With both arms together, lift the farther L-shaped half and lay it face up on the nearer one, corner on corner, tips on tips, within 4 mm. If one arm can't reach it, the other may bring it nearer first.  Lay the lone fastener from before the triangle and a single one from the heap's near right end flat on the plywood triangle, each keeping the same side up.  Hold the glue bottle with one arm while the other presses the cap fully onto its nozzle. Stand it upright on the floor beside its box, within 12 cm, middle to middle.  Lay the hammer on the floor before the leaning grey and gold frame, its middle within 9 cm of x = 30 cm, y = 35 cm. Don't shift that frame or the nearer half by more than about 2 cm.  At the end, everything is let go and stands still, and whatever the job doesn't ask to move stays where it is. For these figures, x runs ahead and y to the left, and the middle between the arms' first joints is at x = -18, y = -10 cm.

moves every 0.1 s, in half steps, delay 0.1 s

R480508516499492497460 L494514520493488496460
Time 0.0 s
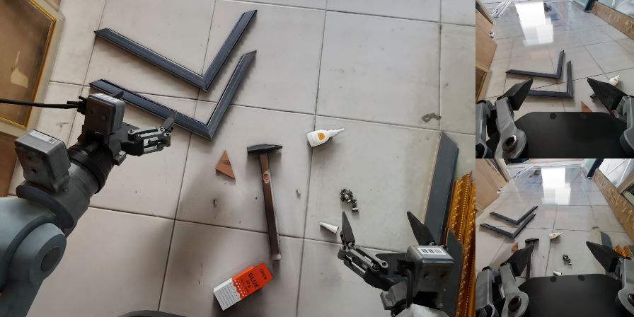C578 R550627253501557582600499500102e556552107 L458625298531556577593499464101e410576157

R460516529499484497460 L489526540489476491460
R447518538499480497460 L486532555488468490460e544536550
R447522538498478496473 L482538555484466488472e539534558
R446520539498478496484e536538547 L489536555486470489485
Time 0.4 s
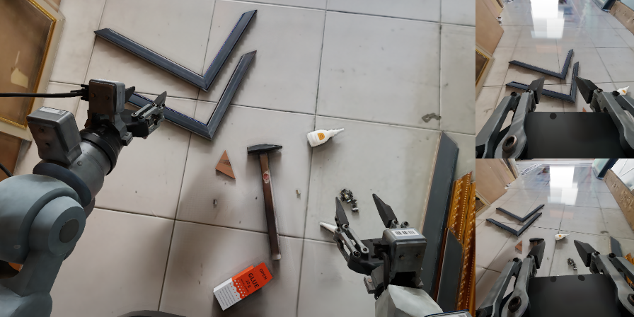C578 R540630259491558581599497513052e559558112 L455631307519562576598489485051e419581164

R449522539499480494493 L486538555486468489493
R446522539499478494500 L484540554484468488500e557526567
R445524538498478496500 L484540554484468488500e545520574
R449522539498480496500 L484540554485468490500
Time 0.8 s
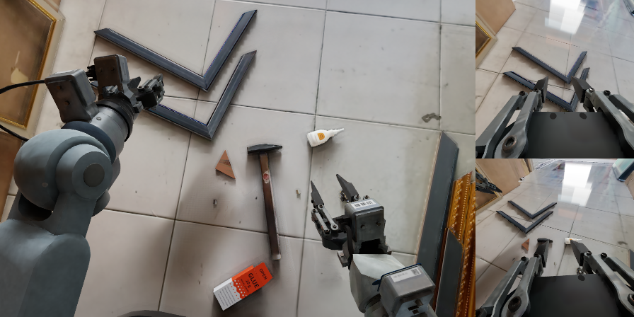C578 R530634267481560578596494528045e565566123 L452639318507569572597480510045e431586177

R447524538498480496500 L489540555483468489500
R449524539499478494500 L485542552484468488500e523508586
R449524539499478494500 L484542554486468489500e508504588
R450524537498478496500 L484546551485470490500
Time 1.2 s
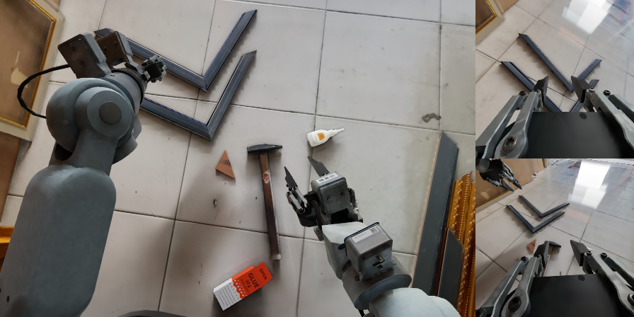C578 R519638275472561574590491542045e568572135 L449647329497577564590474536045e439588193

R449526539498478496500 L488544552483470489500
R452526538497480493500 L488546549483466489500e511488595
R450526537497480493500 L486546548483468489500e507484597
R447526538498480496500 L487550546483470489500
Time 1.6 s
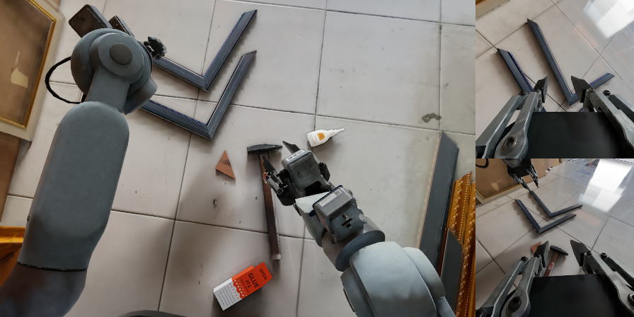C578 R508643282463563568582489555045e570578148 L447656339490584553576472558045e442586212

R450528537498480496500 L484552544483468489500
R450530537498478496500 L490556538483468489500e506464599
R450530537499478494500 L490558534483468489500e498456603
R452530538499480494500 L487562525484472492500
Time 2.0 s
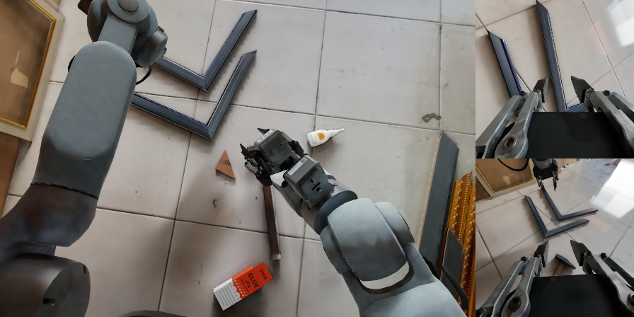C578 R499648289456565562574488566045e570581161 L445665347487590542560473576045e445580229

R450530537498480496500 L492566516485474490500
R453532536498480496500 L496544502490486494500
R455534537499478494500 L497518493496496500500
R454538535499478494500 L499506497e480498506
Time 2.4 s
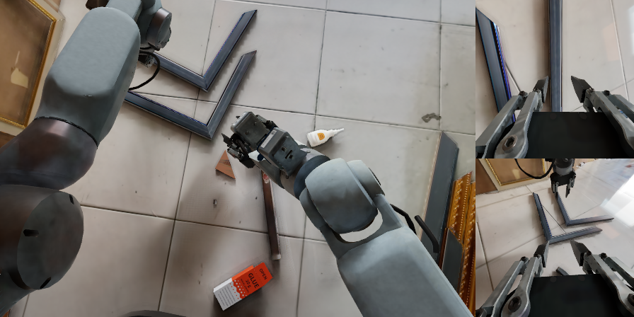C578 R487654297448567553561486578045e567583178 L444674350486593533547477585045e445572243

R457538534497480493500 Le475498505
R476526518498488496500 L491500499
R482524517499490497500e499492549
R478532516498488496500e498490556
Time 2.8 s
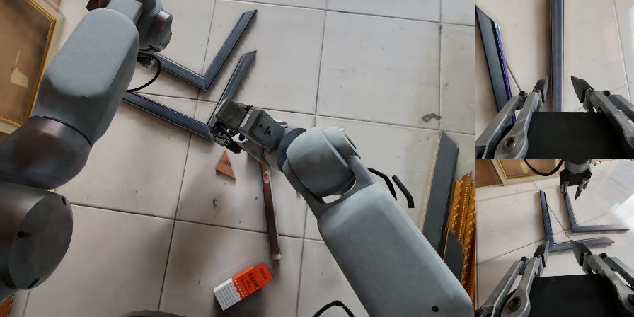C578 R480660302444569546552486584045e564583191 L444674350486593534547477585045e442572244

R479528522499488494500
R486518510498492499500 Le477498507
R492520505498494499500 L496500500e474496507
R495524504 L492498502
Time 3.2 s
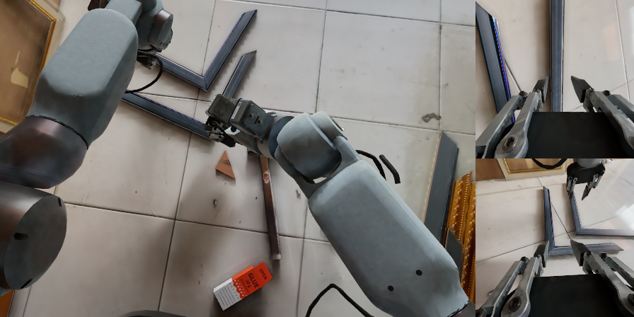C578 R478664305443570542546485587045e563581199 L443674350485593534547477585045e441572244

R492520505499496497500e502490527
R493518503499494497500e506490528 L504502498
R497514505501494498500
R498516503 Le480494509
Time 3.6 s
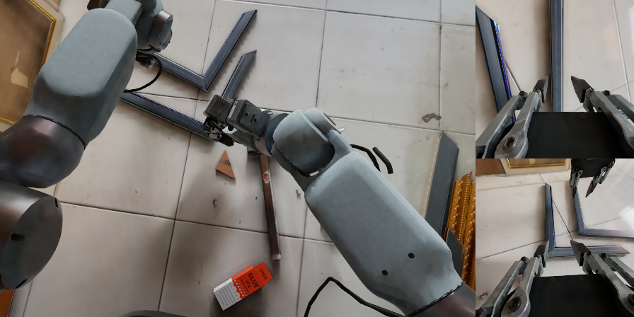C578 R476667306442571541544485589045e563580203 L444674350486593534547477585045e440572244

R494516501498496499500 Le477494509
R496512502e502492523 L493498503
R498506503e506492516
R502504501 L504500498
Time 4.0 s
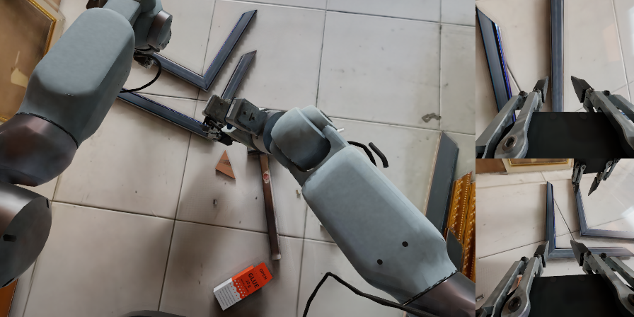C578 R475669306441571539542485590045e562580205 L443674350485593534548477585045e437572245

R503502499 L504502498
hold
hold
hold
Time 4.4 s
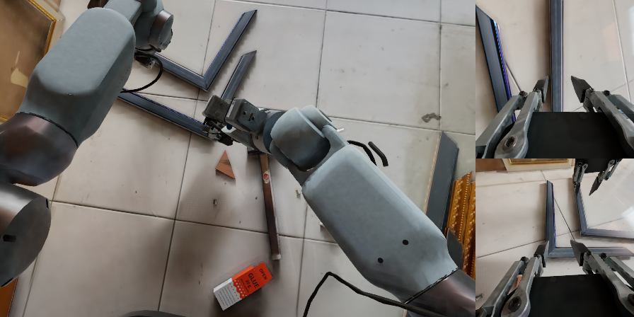C578 R475669306441571539542485590045e562579206 L444674350486593534547477585045e437572245

hold
hold
hold
L500506500
L502512501
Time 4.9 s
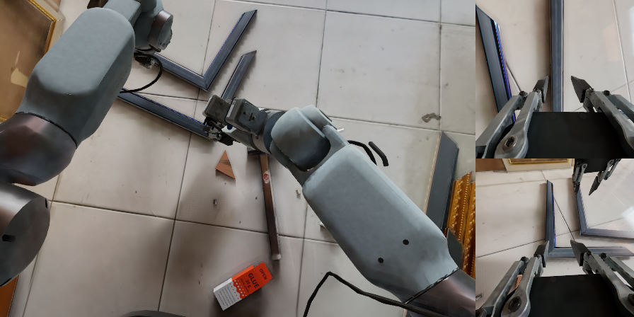C578 R475669306441571539542485590045e562579206 L444675350486593534547476585045e437571245

L503512499
L506512499
L506514499
L504512498e496490514
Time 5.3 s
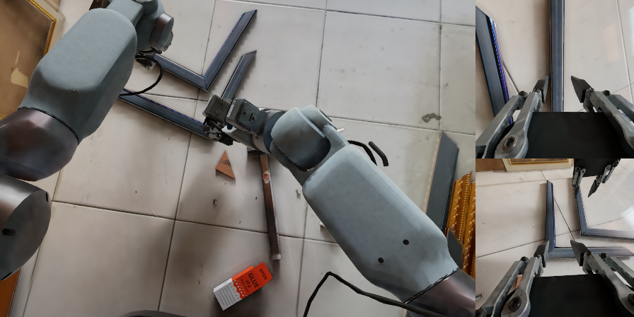C578 R475669306441571539542485590045e562579206 L444677351486593534547476585045e438570247

L502514497e496488514
L496512500
L499512497
L504514498
